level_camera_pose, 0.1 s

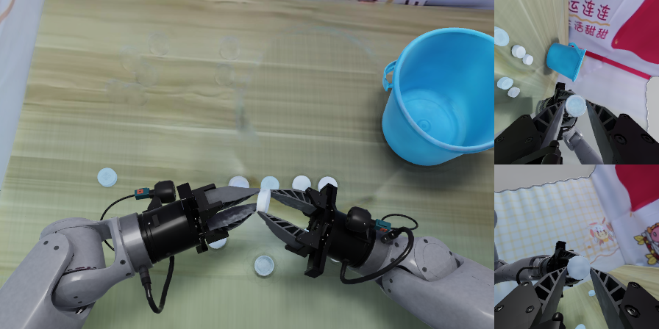R 33 670 139, -89 -30 35, 25 34 91, 33. L 15 665 140, 94 7 33, -6 -93 36, 33. Camera 862, 1 96 28, 100 -1 0
R508667285411470535525534591033 L504666285594507533494407536033

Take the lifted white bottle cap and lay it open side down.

R508668284411471535525534591000 L503666285594508534495407536055
